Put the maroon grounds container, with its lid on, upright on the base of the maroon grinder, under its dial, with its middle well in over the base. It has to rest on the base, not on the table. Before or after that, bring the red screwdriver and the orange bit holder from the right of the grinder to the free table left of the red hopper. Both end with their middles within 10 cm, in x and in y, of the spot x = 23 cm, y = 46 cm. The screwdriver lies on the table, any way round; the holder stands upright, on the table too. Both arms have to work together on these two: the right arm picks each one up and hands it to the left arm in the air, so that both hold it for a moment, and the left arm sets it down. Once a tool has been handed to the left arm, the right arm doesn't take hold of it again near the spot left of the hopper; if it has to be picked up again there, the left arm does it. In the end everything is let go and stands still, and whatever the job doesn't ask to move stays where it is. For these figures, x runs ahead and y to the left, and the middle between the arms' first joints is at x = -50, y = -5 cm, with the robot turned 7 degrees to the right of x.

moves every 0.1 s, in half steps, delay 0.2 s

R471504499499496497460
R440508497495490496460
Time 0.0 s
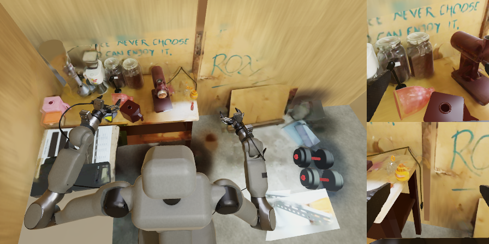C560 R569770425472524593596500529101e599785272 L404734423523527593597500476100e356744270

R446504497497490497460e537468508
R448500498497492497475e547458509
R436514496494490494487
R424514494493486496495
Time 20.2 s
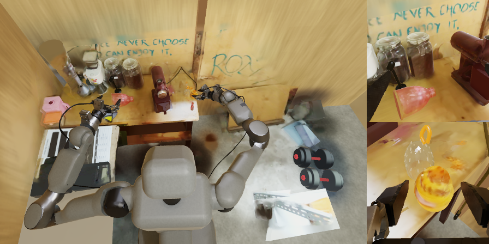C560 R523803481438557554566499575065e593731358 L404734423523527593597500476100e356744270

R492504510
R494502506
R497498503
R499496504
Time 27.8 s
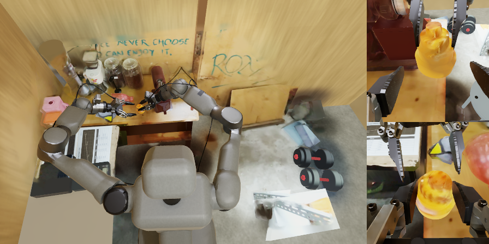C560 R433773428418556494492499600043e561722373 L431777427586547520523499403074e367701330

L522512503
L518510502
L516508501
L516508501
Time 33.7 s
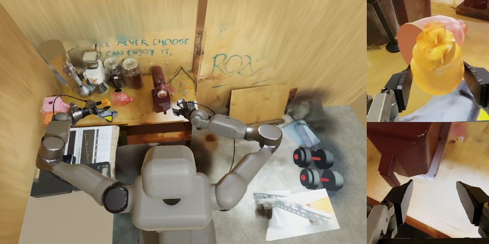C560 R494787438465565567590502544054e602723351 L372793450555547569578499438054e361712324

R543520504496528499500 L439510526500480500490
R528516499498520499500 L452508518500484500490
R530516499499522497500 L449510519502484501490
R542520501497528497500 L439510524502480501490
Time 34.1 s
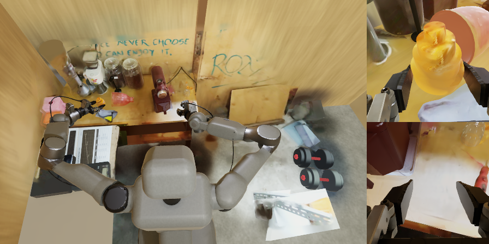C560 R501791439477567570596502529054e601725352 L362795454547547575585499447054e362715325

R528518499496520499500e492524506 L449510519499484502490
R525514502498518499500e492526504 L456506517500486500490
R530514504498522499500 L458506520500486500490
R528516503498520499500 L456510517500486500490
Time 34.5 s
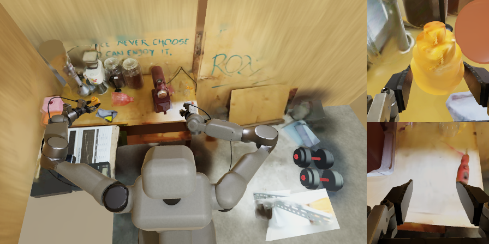C560 R508794439490568572599501513054e600728353 L353797458538547580590499457054e362717327

R522512503498514499500 L466504514502488501490
R518510502498512499500 L473504510502492501490
R516508503498512499500 L479502508500494500490
R512508502498510499500 L479502508500494500490
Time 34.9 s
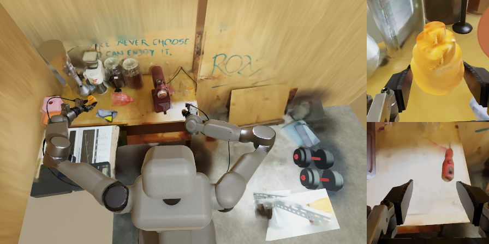C560 R513796440499569572600500501054e598730354 L346798461532547583593499464054e363719329

R512506502500508500500 L482500509500494500490
R512506502500508500500 L483502507500494500490
R513506500498508499500 L485500508502494501490
R510506501498508499500 L483500507
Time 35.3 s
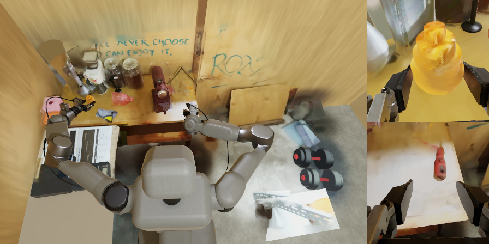C560 R516797440504569572600500495054e597731355 L342799462529547583595499468054e364721330

R508504503 L490500505
R503504499e497488503 L493498502
Re499488502 L497498501
hold
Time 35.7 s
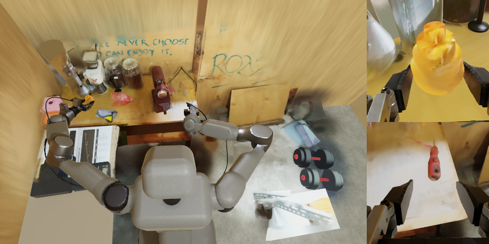C560 R517799440506570571600500491054e596731356 L340800463527547584595500469054e365722331

R497496501
hold
hold
hold
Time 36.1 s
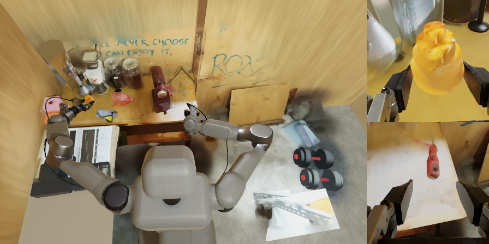C560 R517799440507570571600500491054e596730356 L340799463527547584595500470054e365722331

hold
hold
hold
R501516515500500500489 L500516500
R503530530500500500489 L500534500502498501490
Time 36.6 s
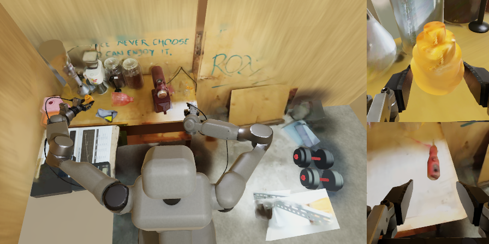C560 R517798440507570571600500491054e596730356 L340799463527547584595500470054e365723331

R510540535499502497492 L500546500
R511540531 L500542500501500503490
R508534526 L500532500
R508528520 L498522499
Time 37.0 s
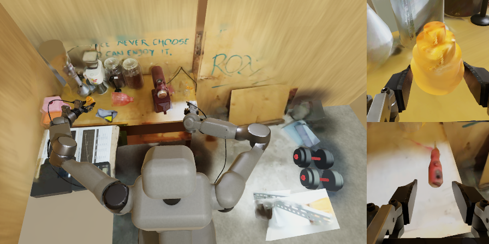C560 R517803447506570571600500491045e594731357 L341806463526546585595501470054e366727332

R506524515 L498518499501500503490
R504520512 L497514501
R505518510 L498516499e509504511
R505516510 L498514499e509502511
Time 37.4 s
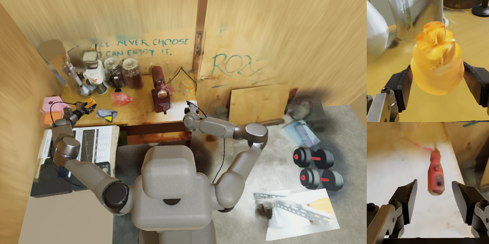C560 R517807450507570571600500491045e592733358 L341810463526545585595502470054e368730334

R503516509500502500500 L499518497
R503516509 L498514499
R504516508 L499514497
R505510504 L499514496
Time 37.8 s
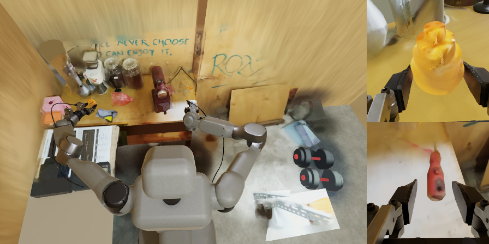C560 R518809452507570571600500490045e591734359 L340811464526544586595502470054e369732336

R504506501 L500514494
R501506498 L502514494
R501506498 L502514494
R503506499 L502514494
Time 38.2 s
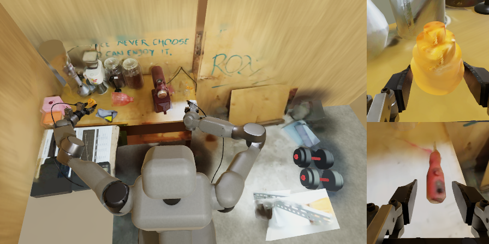C560 R518810453507570571600500490045e591734359 L340811465526544586595502470054e370733336

R503504499 L502512494
L502512494
L502512494
L502512494
L502512494
L502512494
R500500500500500500460 L502512494497500501521
R500500500500500500460 L502512494497500501521
R500500500500500500466 L503512492497500501518
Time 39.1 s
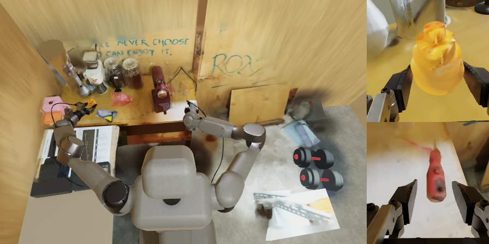C560 R518810453507570571600500490034e591735359 L340811465525544586595503470055e370733336

R500500500500500500480 L504512493497500501507
R500500500500500500480 L504510495
R500500500500500500480 L504510495
L504510495
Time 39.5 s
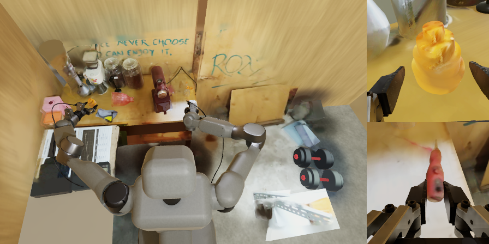C560 R518810453507570571600500490021e591734359 L340811465524544586596503471073e369732336

L504510495
L504510495
L504510495
L504510495
L504510495
L504510495
L504510495
L504510495
L504510495
R501470498 L500498481
R499440496 L496488467
R496438501 L495486471
R490434499 L497476476500502500500
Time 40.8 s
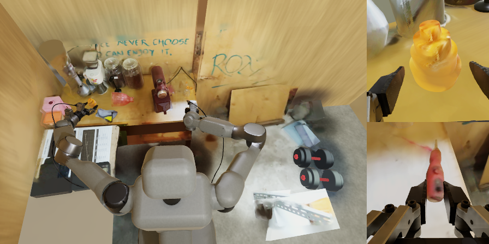C560 R519807452508571570599499489021e591733359 L340812461525545585595503470074e367729334

R492432491 L502464473502504501500
R489420494502496501490 L497456472503504499500
R475424486502484501490e521480488 L511454474502508501500
R465432474502474501490e527484482 L527452477499514502500
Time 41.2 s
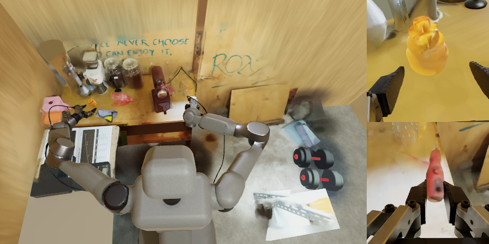C560 R518794451507570571600499490021e594728358 L340808454527547584595503468074e363722328

R464448475501478503490 L527456483502512501500
R457458471502472501490 L532456485501516503500
R447464463502464501490 L545456477499522504500e496462488
R445462457502460501490 L549444480499524504500
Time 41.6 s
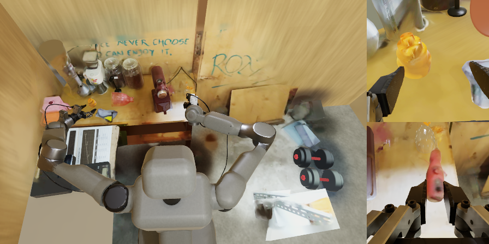C560 R511785446495570571600499507021e598725355 L346802449535549580590504457074e361715324

R443462456500460500490 L549446478499524504500
R444462458500460500490 L549448478499524504500
R443462462502460501490 L551448479499524504500
R442468466502462501490 L551446481499524504500
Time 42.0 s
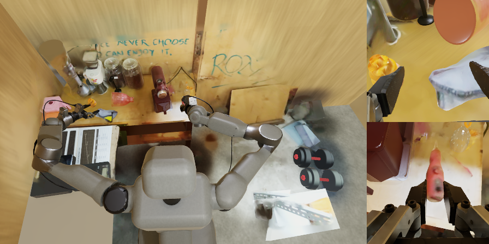C560 R500779438475571566593500535021e602722351 L357794443548553570581505441074e360708321

R439472469502462501490 L551446479499524502500
R437476475502460501490 L552450482499524502500
R439478482502462501490e489456509 L554452482499524504500
R438482490500462500490e477450518 L558452485499524504500
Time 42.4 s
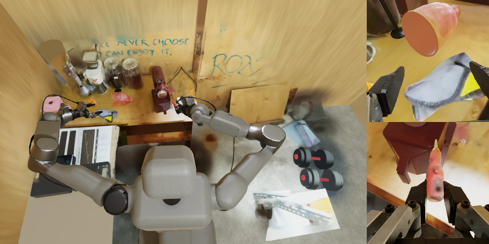C560 R488775431457570557579500561021e602718351 L368787437558556559569504428074e361702320

R437486494503462499490 L559452486499526504500
R437494500503464499490 L561456487499526504500
R432498501501462498490e451464532 L561458488499526504500
R433496505501464498490e442454536 L562462491499526504500
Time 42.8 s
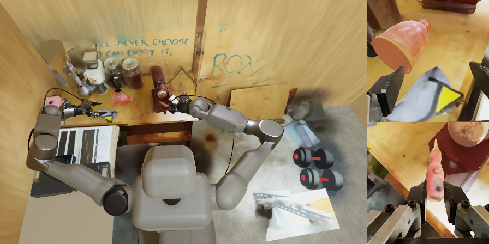C560 R474773428442569543559500581021e597712355 L380779432566560545554503416074e362698321

R435494512503464499490 L563464494499524504500
R434496510500464500490 L564464496499524504500
R432498509500464500490 L569466495499526504500
R431494511502464501490e415466535 L570468500499526504500
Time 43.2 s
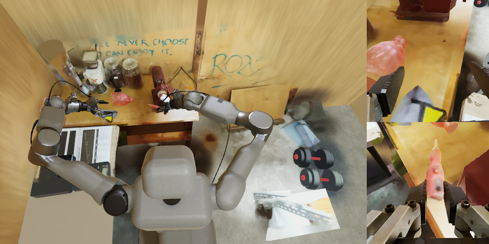C560 R459773427433570524534500594021e585706362 L393774429571563530538501408074e366693325

R436494510503466499490e409470533 L565470500499524504500
R465496516503480497490 L539480504501514503500
R470494515502484501490 L532486504501512503500
R466498508500480500490 L533486502501514503500
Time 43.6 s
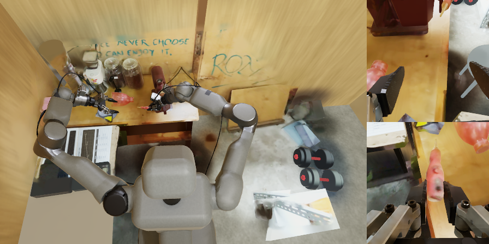C560 R446773427429570508511500599021e570703368 L406770427574566517523499403074e371691331

R459500503500480500490 L539482504501514503500e513502519
R470500507500488500490 L528484505502510501500e507504511
R480500508500490500490 L522486505503508499500
R482500504500490500490 L517488506502506501500
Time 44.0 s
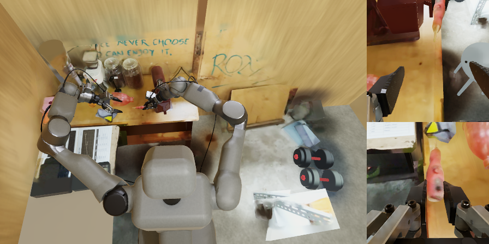C560 R439773428428570498498500600021e560704371 L412769426573567510515498401074e373690334

R482500504502492501490 L516488508502504501500
R484500503502492501490 L515488507502504501500
R487500502500492500490 L513488504503504499500
R485500501500492500490 L513490504503504499500
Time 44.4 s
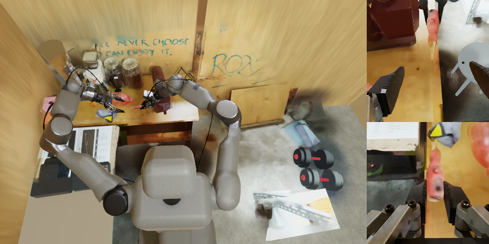C560 R436773428428570494491499600021e554705373 L415768426573568506511498401074e375690336

R485498501500494500490 L513490504502504501500
R491498501e488516504 L510490508
Re499516502 L504490508
L500490506
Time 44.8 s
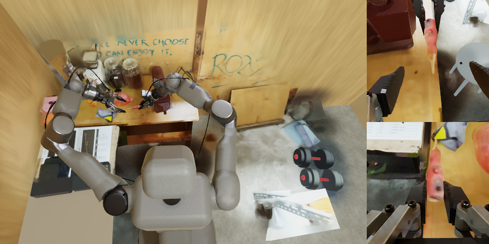C560 R434773428429570491486499599021e550706373 L417768426573568504508497400074e376690337

L500492506
L500492506
L499494504
L501496503
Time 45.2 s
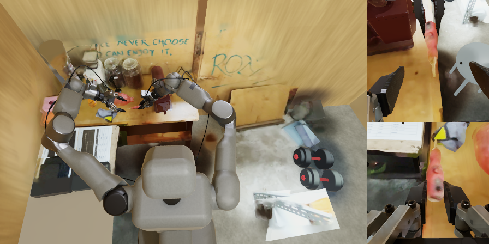C560 R433773428429570491486499599021e550707373 L417768426573568504508498400074e376689337

L501496503
hold
hold
hold
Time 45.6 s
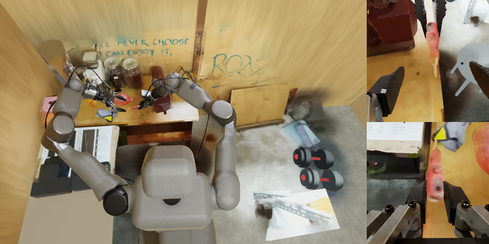C560 R433773428429570491486499599021e550707373 L417767426573568505508498400074e376689337

L516512501501502498468
L529522501501502498468
L534530499498502499476
L522520497498502499493
L518516497
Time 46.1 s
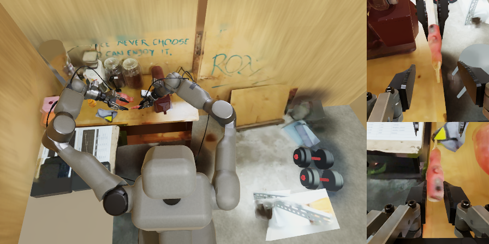C560 R433773428429570491486499599021e550707373 L421769427574567505508499400043e377690338

L517516499
L518516497
L516516497
L513514498
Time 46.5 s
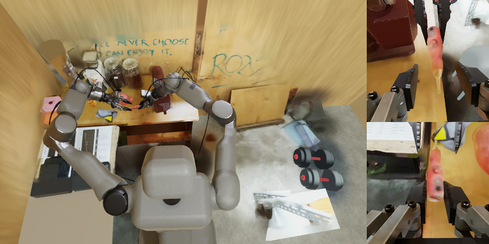C560 R433773428429570491486499599021e550707373 L424772427574567505507499400042e377690339

L513514498
L513514498500500500500
L511514497
L506510496
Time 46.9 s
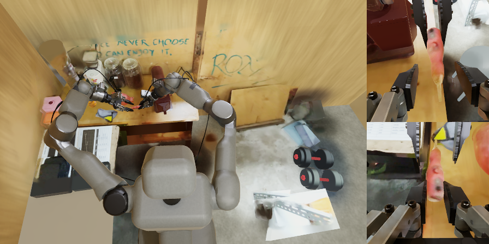C560 R433773428429570491486499599021e550707373 L427774428574567505508499400042e378690339

L501506498
L501504498
L499504497
L499504497
L501504498
L501504498
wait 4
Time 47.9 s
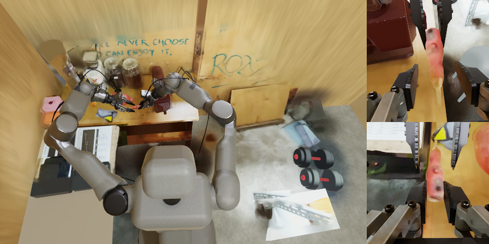C560 R433773428429570491486499599021e550707373 L427775427574567505507499400042e378690339

L500500500500502500460
L500500500500502500460
L499498502500500500469
L499498502501500498484
L499498502501500498484
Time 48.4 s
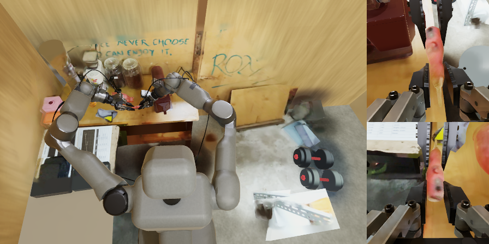C560 R433773428429570490486500599021e550707373 L428775427574567504507499400017e378691340

L499498502500500500484
hold
hold
hold
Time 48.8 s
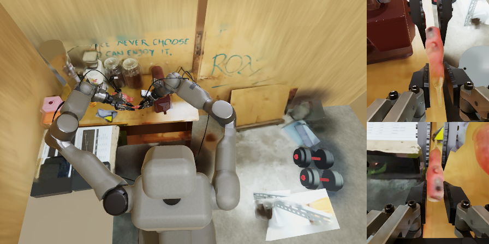C560 R433772428429570490486500599021e550707373 L428775427574567504507499400017e378691340

hold
R500502500500500500518
R500502500500500500518
R500502500500500500515
R500502500500500500505
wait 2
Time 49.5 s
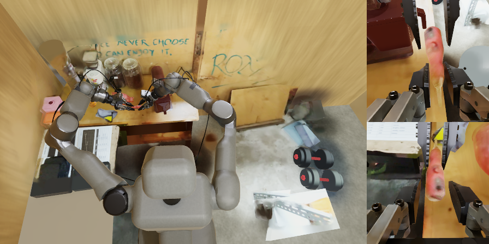C560 R433773428429570491486499599037e550707373 L427775427574567504507499400017e378691340

hold
R506494500
R512488502
R516482501 L472502497500498500490
R515478499 L441504495500496500490
R511482499 L441504500
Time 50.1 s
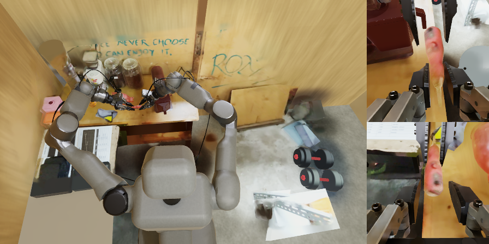C560 R435771429429569491487500599037e552707373 L427775427574567504506499400017e377691339

R511484499 L441512501500488500490
R513484498e513504500 L436514502500482500490
R515482499e515504499 L426516501500480500490
R512480496 L427516503500476500490
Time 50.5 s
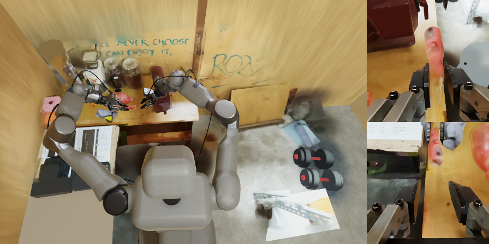C560 R439769430429570491487499599037e554706373 L414776427574567509514499401017e374693337

R513484492 L426518507500472500490
R516484495 L428520501500474500490
R516482495 L430522500500476500490
R519484494 L430522502500474500490
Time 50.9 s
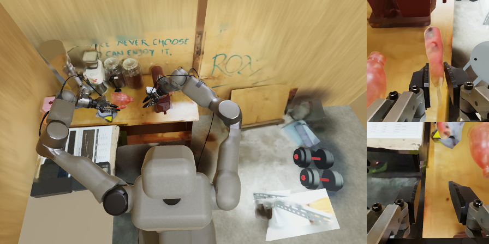C560 R442766430429570491487500599037e557705372 L400779429571567523531499405017e369695330

R518484491 L430520502498474499490
R520486492 L430520500498474499490
R518486489 L429520504500472500490
R520488492e520504496 L430520502500472500490
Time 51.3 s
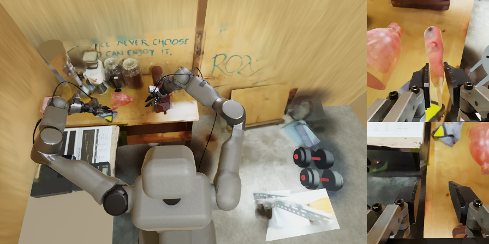C560 R446764429429570491487499599037e561704371 L386783430566567535547499412017e365697325

R520490490e520504496 L432520501501474498490
R517490487 L430518502501474498490
R517494487 L430520502500474500490
R518492489 L428522501498474499490
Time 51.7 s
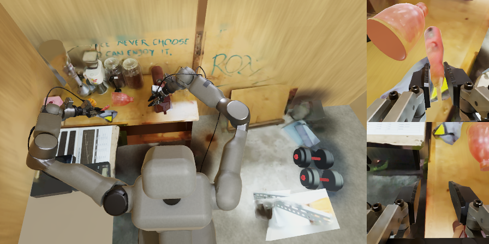C560 R451763428429570491487499599037e566704370 L372786431559566547563499423017e361698319

R520490490 L428522501498472499490
R520490490 L425522503500472500490e485518476
R521492488 L429522500500474500490e487520477
R521492488 L428520501500474500490
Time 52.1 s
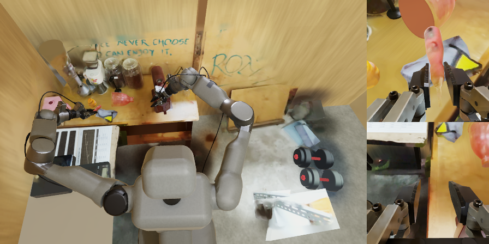C560 R455762427429569491487499599037e570703369 L357790432549566557577498436017e359701316

R520492490 L430520502500474500490
R518492489 L428522501500474500490
R518492489 L426524501498472499490
R518492489 L428524501498474499490
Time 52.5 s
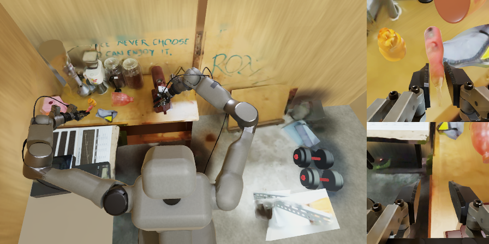C560 R459761426429569491487500599037e574703367 L344794433538566565587499451017e357704313

R518492491 L441538506500478500490
R516492490 L453550508499482502490
R513494492 L465554505497486501490
R509494492 L475536504500490500490
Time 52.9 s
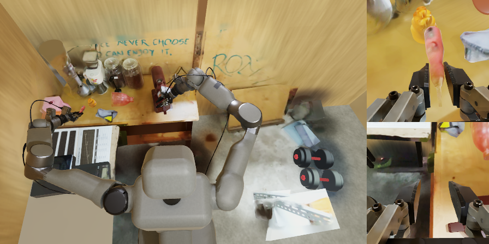C560 R463760425429569491487500599037e577702366 L331800435527566570594498466017e357707314

R506496494 L486532504
R504494493 L494530504
R504494493 L499530504
R504494495 L499524504
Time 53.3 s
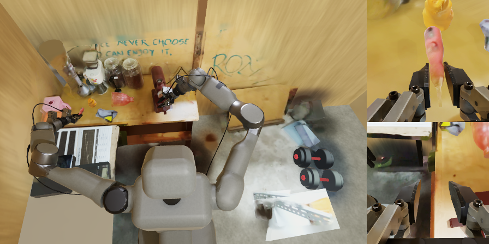C560 R465759424429570491487500599037e579702365 L328807436524566571595498470017e358711317

R504496495 L499520502
R502496494 L499518502
R502496494 L499518502
R501496496 L499518502
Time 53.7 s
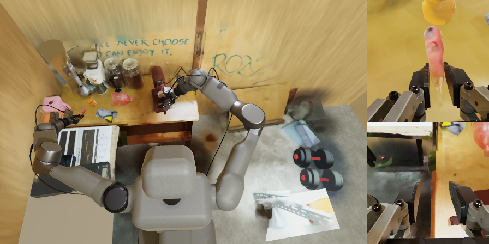C560 R466759424429570491487500599037e580702364 L329811437524566571595498470017e359714320

R501496496 L499514502
R501496496 L498508499
R499496496 L499508497
R499496496 L499508496
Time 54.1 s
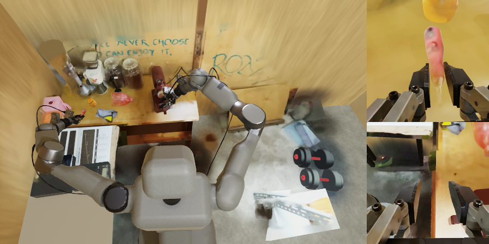C560 R466759424429570491487500599037e580702364 L328812438524565572595498470017e360715321

R497496495 L499508496
R499496497 L499508496
L499508496
L499506496
